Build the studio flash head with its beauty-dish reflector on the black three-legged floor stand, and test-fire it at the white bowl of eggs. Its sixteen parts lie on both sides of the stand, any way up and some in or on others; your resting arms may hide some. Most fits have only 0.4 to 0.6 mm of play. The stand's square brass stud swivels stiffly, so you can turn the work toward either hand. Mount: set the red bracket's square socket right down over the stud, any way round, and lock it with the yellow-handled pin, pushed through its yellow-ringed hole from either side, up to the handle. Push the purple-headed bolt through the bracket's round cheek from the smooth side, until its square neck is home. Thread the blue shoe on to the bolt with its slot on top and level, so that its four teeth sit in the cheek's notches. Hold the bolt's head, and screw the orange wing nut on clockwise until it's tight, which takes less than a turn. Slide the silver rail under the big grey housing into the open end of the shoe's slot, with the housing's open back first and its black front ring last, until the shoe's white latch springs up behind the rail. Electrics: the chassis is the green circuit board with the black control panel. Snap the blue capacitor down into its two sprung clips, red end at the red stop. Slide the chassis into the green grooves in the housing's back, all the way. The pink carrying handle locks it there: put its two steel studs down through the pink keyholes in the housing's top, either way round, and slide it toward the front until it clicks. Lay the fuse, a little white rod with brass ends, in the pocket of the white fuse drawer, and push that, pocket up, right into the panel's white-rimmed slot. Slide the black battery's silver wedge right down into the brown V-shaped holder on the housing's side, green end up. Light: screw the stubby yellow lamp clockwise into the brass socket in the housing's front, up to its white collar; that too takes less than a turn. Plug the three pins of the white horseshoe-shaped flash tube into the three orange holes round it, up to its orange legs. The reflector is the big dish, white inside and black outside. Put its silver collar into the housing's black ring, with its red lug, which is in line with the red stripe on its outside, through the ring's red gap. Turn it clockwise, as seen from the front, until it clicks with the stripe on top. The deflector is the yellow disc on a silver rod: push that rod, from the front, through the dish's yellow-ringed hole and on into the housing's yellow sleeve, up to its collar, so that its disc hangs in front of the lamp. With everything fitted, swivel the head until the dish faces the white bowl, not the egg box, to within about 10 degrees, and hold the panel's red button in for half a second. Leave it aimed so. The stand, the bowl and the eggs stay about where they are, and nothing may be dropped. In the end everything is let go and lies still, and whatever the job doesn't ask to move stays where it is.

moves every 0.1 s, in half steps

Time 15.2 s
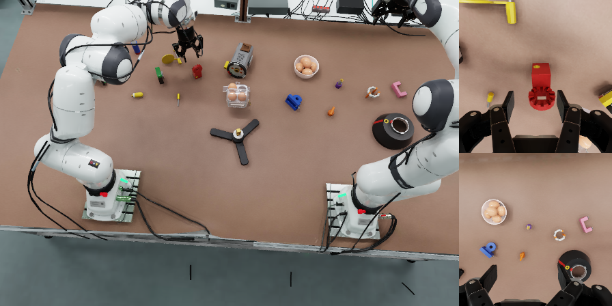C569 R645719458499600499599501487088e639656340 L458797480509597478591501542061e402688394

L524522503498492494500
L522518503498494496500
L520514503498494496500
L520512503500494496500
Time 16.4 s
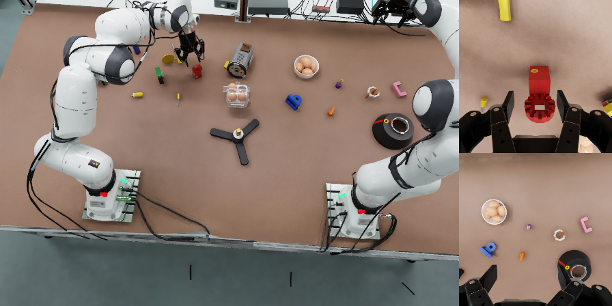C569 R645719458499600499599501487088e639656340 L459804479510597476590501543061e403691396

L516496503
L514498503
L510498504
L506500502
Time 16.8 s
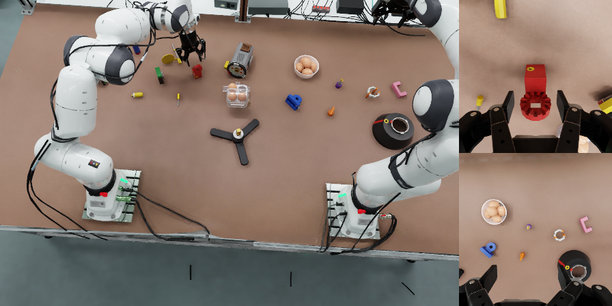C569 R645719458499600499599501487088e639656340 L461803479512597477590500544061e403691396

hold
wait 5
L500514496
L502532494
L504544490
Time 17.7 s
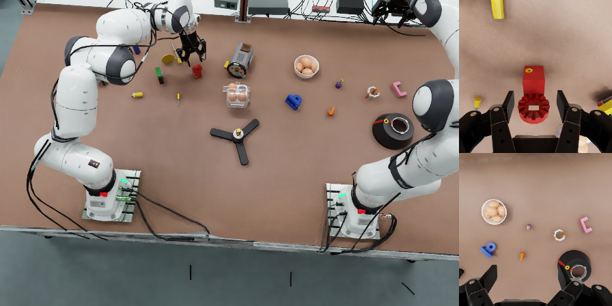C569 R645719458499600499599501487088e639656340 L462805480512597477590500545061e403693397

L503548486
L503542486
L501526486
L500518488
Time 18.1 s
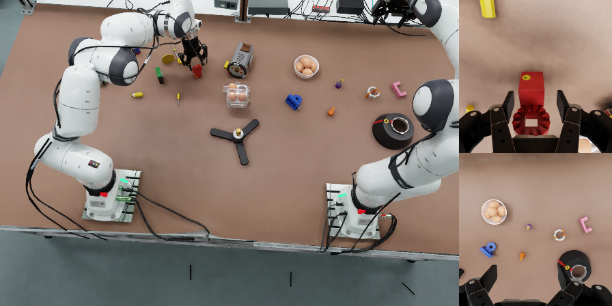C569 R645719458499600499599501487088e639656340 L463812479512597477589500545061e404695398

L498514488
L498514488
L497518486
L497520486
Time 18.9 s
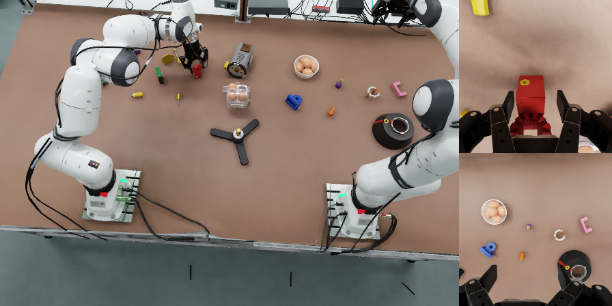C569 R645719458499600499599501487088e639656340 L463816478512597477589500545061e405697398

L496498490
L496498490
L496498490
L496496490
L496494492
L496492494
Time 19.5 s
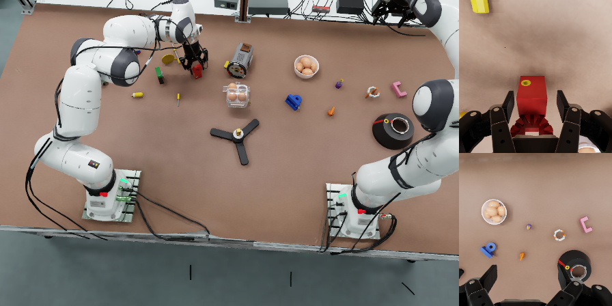C569 R645719458499600499599501487088e639656340 L463816477512596477589500545061e405697398

L496490496
L496492498
L498494498
hold
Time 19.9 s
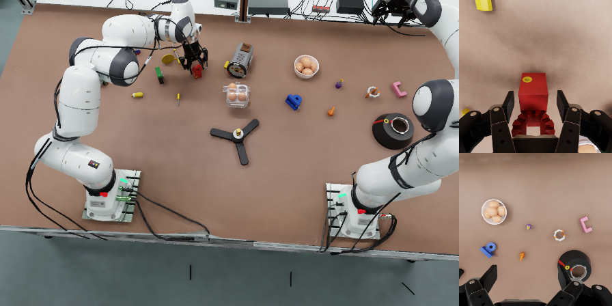C569 R645719458499600499599501487088e639656340 L463815477512597477589500545061e405695398

hold
hold
L498504502
hold
L500502504
L500502504
L500502504
L500502504
L500502504
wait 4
L500502502500500500460
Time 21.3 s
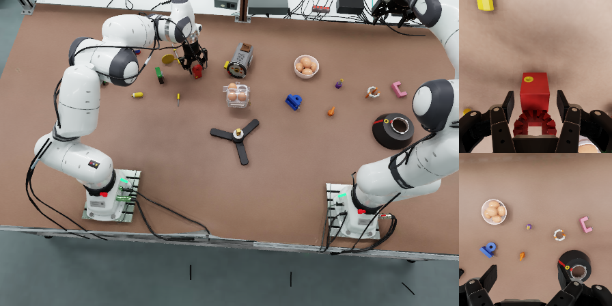C569 R645719458499600499599501487088e639656340 L463815476512597477590500544060e405695398

L500502502500500500460
L502502502500500500460
L502502502500500500460
L502502502500500500464
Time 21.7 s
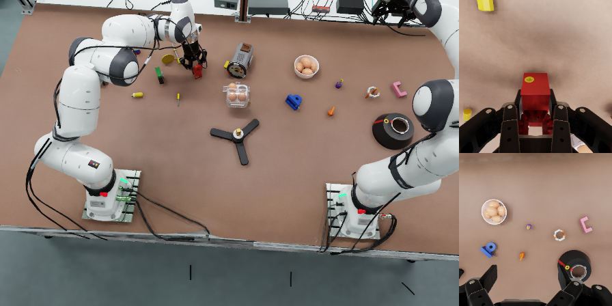C569 R645719458499600499599501487088e639656340 L463815477512597477590500544037e405695398

L502502502500500500464
L502502502500500500464
hold
hold
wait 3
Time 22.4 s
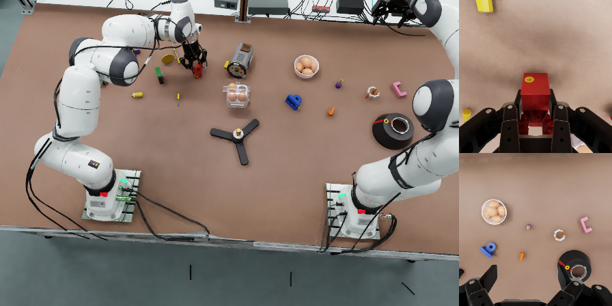C569 R645719458499600499599501487088e639656340 L463815477512597477590500544037e405695398

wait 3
R481514483498498492500
R461530468493496486500
R448538456491494480500
R438544444493494476500
R437544437495494474500
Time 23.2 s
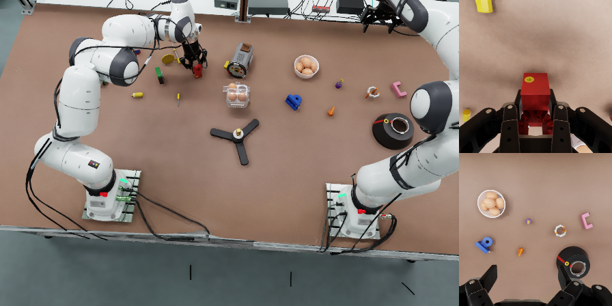C569 R637726454507600494599492491088e637656339 L463815477512597477590500544037e405695398

R441542428499492472500
R460528440501494478500
R462528440503494478500 L500488498
R462530440505494478500 L500474498
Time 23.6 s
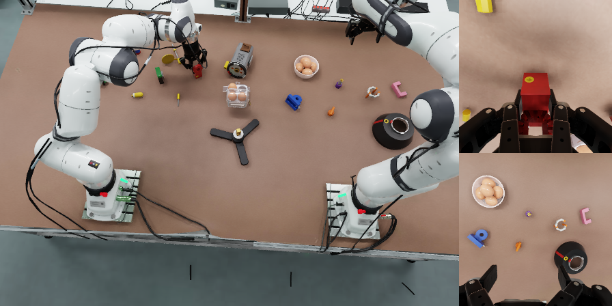C569 R628732447518598492598482496088e635655335 L463815477512597477590500544037e405695398

R453536436505492474500 L500460498
R462528446505494480500 L500458498
R460530444507492480500 L500444494502506500490
R460530444509490480500 L498432490502514500490
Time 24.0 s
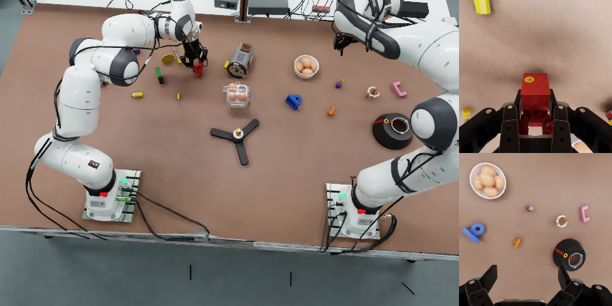C569 R620738440527596493596473501088e634654331 L464813478512597477590499543037e405695397

R455534438511488476500 L497420484504520502490
R466526447511490480500 L493426484504518502490
R462528446511488480500 L495422476506522504490
R462530446513488481500 L495420468506528504490
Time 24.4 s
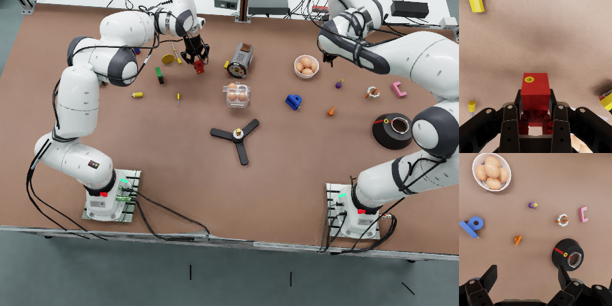C569 R612743433537593498593464506088e632654328 L466806477512597478594497535037e405692396

R456534442515486479500 L494416458506534506490
R466526451513488483500 L488428460506528506490
R464526449515488483500 L490426452506528506490
R464526449517486483500 L492424444506530508490
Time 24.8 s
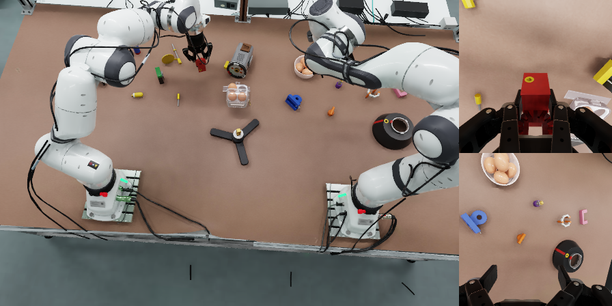C569 R604749427544590504589456511088e631653325 L469798474510597478597495522037e405688392

R458532446517484483500 L495418436508534508490
R468524453515486487500 L492428444508528508490
R466524451517486487500 L493426438508530508490
R464524451517484487500 L495426432506532508490
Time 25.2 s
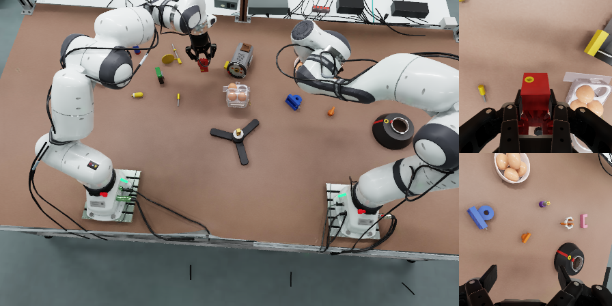C569 R596755420548587512585450516088e630653322 L473790468507598479600495508037e405683388

R456530448519482487500 L499422424506534508490
R466522455518486489500 L493432436506528508490
R464524455518484489500 L495434432508528508490
R462524458520484489500 L497434428508530508490
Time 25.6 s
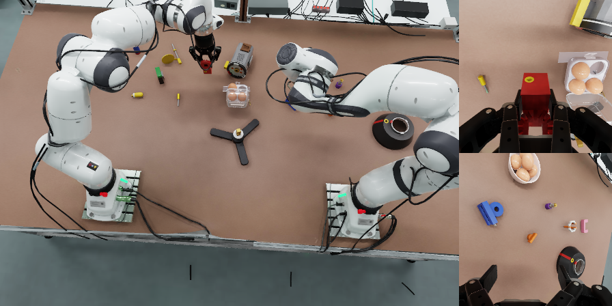C569 R589761413552583520581445520088e628653321 L478783460504598480600494494037e406678383

R454530454522480489500 L501432418508534508490
R464524461518484493500 L493442432508526508490
R460530460518484493500 L495442428508528510490
R456532460518482493500 L497444426508530510490
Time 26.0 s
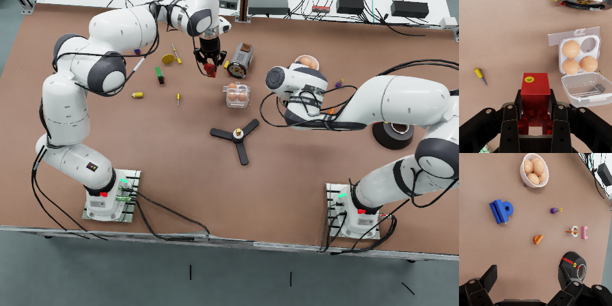C569 R582765407552580531577441523088e627654319 L483777450501598480598495481037e406674378

R448538458518480493500 L503442418508532510490
R456534464516484495500 L495450434508526508490
R452538464514482495500 L497452430508528508490
R448542464516482497500 L497454428508530508490
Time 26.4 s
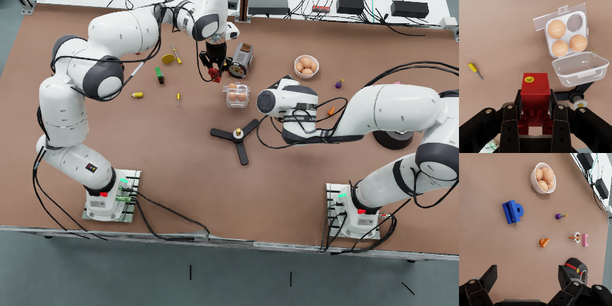C569 R574770400551576540573437526088e625654319 L489772441499598481595495468037e406671373

R440546458516478497500 L501454420508532510490
R453540466514484497500 L495460434510526510490
R450540462512482498500 L499462430510528510490
R446542462514480499500 L499466428510530508490
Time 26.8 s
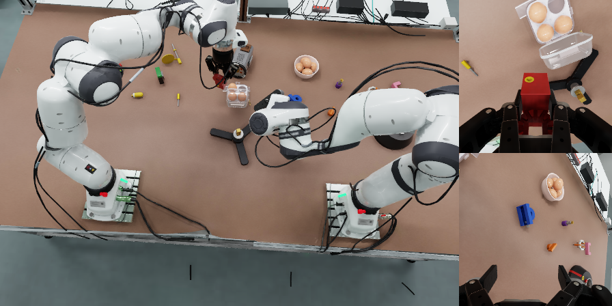C569 R566776394548573549569434530088e622655322 L494769430496598482589496455037e407669370

R438546456514478499500 L505466420508534508490
R450540464512482500500 L495470436508528508490
R448542460512482500500 L495474436508528508490
R446542462512480500500 L497478436510530508490
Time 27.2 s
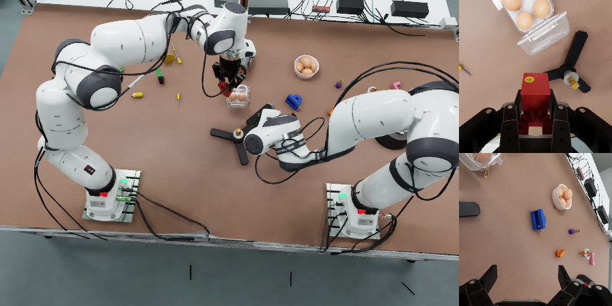C569 R559782388542570558566433533088e617656326 L500767420493598483582496443037e409668366

R438544456514478501500 L503480428510534510490
R448536464512484502500 L496480442510528510490
R444536462510484502500 L499484438508530510490
R440536462512482502500 L501490438508534508490
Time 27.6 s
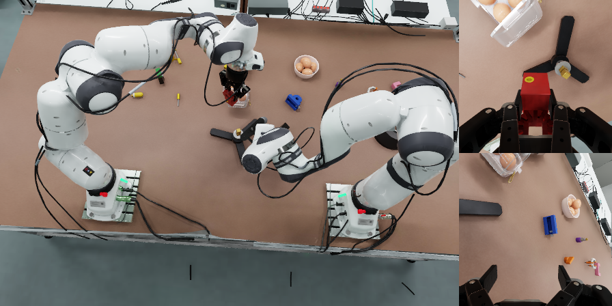C569 R551788381535568565563432537088e612658330 L505767409489598484574497432037e411668364

R432536461512480502500 L503494438508536508490
R430540457512480502500 L509504434508540508490
R430542455510480502500 L515514429508544510490
R440534464508484502500 L510516444506538508490
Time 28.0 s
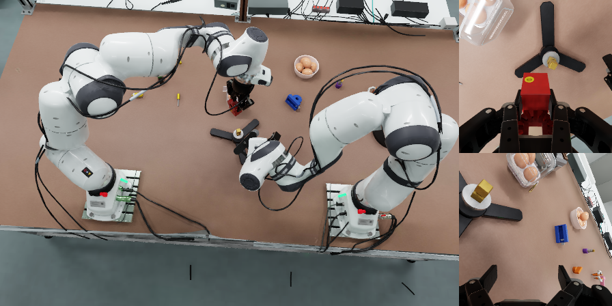C569 R543794375527565571559430542088e606661334 L510768398485598487560498420037e413668362

R445532468508484504500 L514530447504542508490
R447528472508486504500 L514540453504546508490
R459518480508490504500 L507530474504536508490
R461518480508490504500 L507534480504536508490
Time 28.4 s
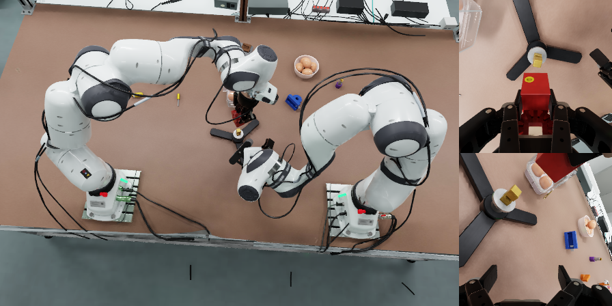C569 R537799370521564574556430545088e600665336 L512775389480597489543498410037e417670362

R461516482508490504500 L510532488504536506490
R467512487506492504500 L506522498504530504490
R469512487506494504500 L504522502504528504490
R469512487506494504500 L502522506504528504490
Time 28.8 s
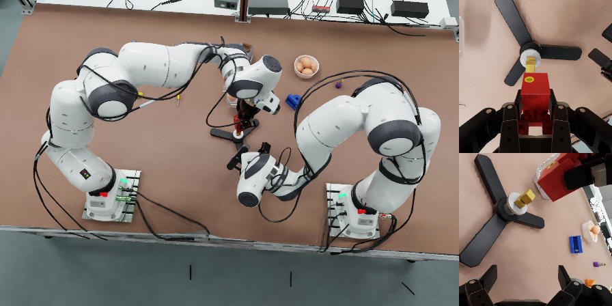C569 R533801367517564575554430547088e597667338 L513780386477597490530497405037e420673363

R474508491506494504500 L500514510506524504490
R480504495506496502500 L502514510506516502490
R486500501506498502500 L502512510506510502490
R488498504506500502500 L500510510508508500490
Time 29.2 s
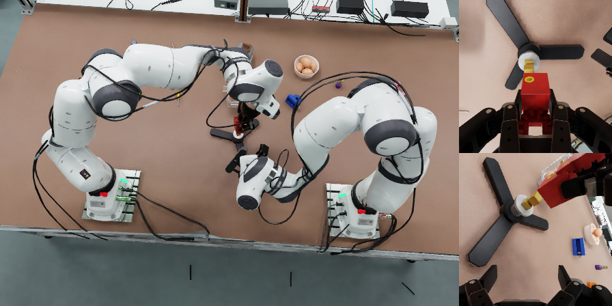C569 R532802366516564576553430548088e596668338 L513784386475596490524496403037e422675364

R490496504506500504500 L500506512508508500490
R490496504506500504500 L500506512508506500490
R492498502 L500508512508506500490
R494500500 L500510512510506500490
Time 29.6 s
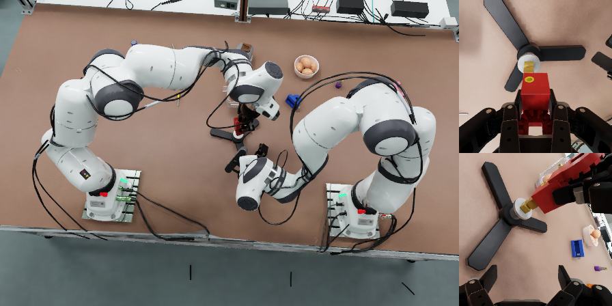C569 R531802367515562577554430546088e595668338 L514787386474596490523496403037e423676365

L500508512510504498490
L500502512510504498490
L498496512510504500490
L496494512510504500490
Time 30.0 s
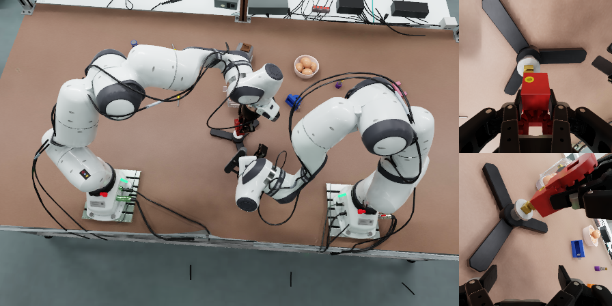C569 R530802366515562577554430546088e594669338 L514788386475596490523496403037e423677365

L494492512510504500490
L494492512510504500490
L496492508508502500490
L494492502
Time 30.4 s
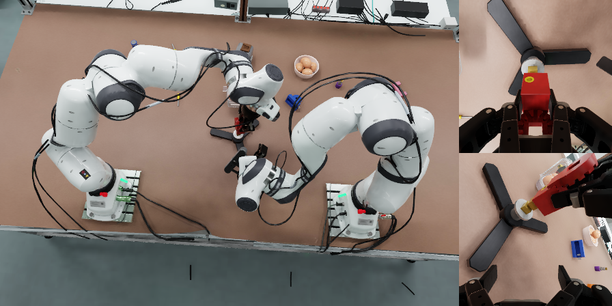C569 R530802366515562577554430546088e594669338 L514788388475597493521499402037e423677365

L494492500
L494492498
L492492498
L492494500
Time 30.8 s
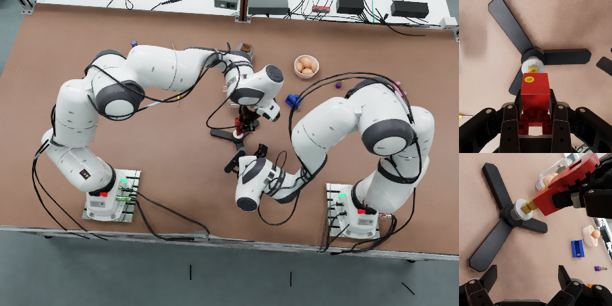C569 R530802366515562577554430546088e594669338 L514788387475597494521500402037e423676365

L492496500
L494498500
hold
hold
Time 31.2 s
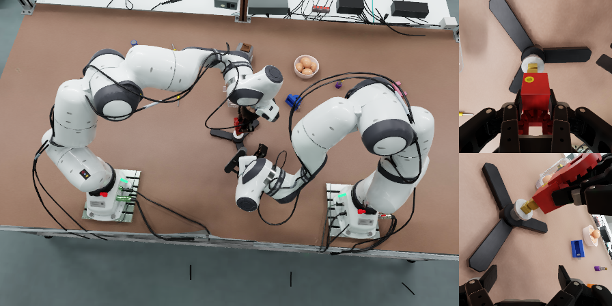C569 R530802367515562577555430546088e594669338 L513787387475597495521501402037e423675364

L500502504
L500502504
hold
hold
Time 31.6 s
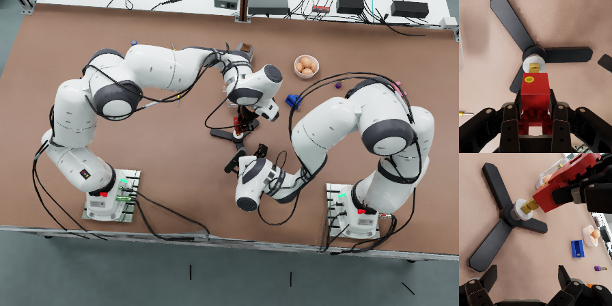C569 R530802367515562577555430546088e594669338 L513787388475597495522501402037e422675364

hold
L504500498
L504500498
L504500498
L504500498
L504500498
L502506500498496500490
L500510504496492498490
L500514504496492498490
L500518504496492500490
L500520498496494500490
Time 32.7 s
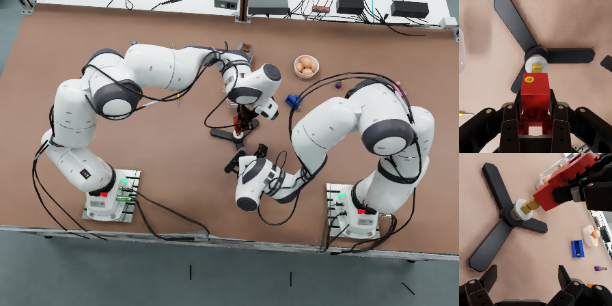C569 R530802367515562577555430546088e594669338 L513788389475597495523501403037e422675365

L502522496496494500490
L504522494496494500490
L504522496496494500490
L504520496496496500490
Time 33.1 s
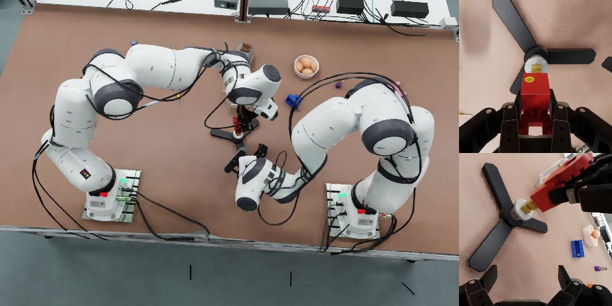C569 R530802367515562577555430546088e594669338 L513789389475597494523500403037e422676365

L504520496
L504516496
L504514498
L504512498
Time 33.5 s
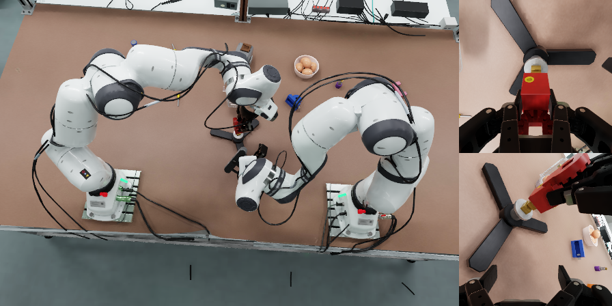C569 R530802367515562577555430546088e594669338 L513790389475597494523500403037e423676365

L504512498
L504512498
L504510498
L504508498
L504504500
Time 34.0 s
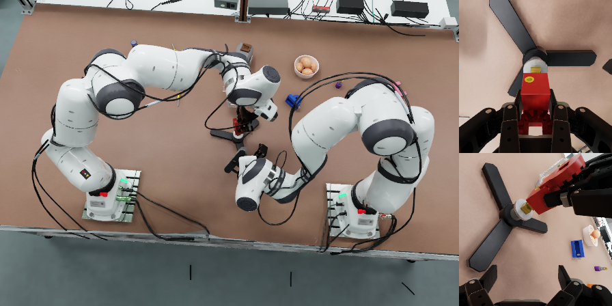C569 R530802367515562577555430546088e594669338 L513792388475597493524499403037e423677366

hold
L504496498
L504496498
L502496498
L502496498
L502496498
L502496498
L502496498
L502496500
L502496498
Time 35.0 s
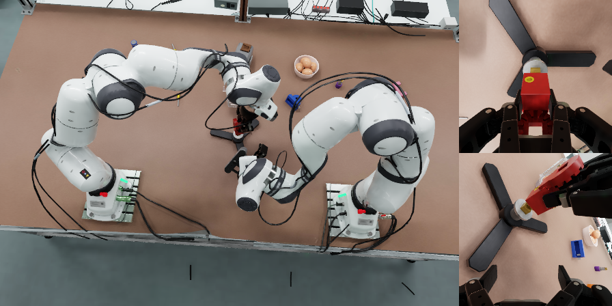C569 R530802366515562577554430546088e595668338 L513792388475597492525499403037e423677366

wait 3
L502506500
L502512500
L500518500
L500522500
L500528500
L500532500
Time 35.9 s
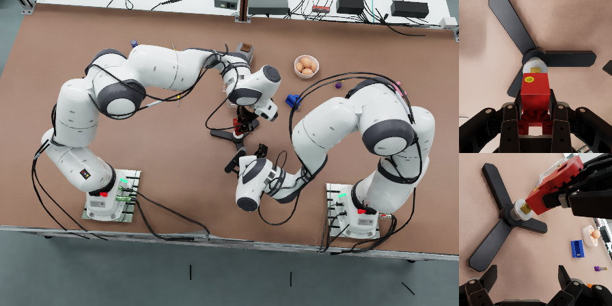C569 R530802367515562577555430546088e595668338 L513792388475596492525499403037e424677366

L500534500
L500536500
L500536500
L500534500
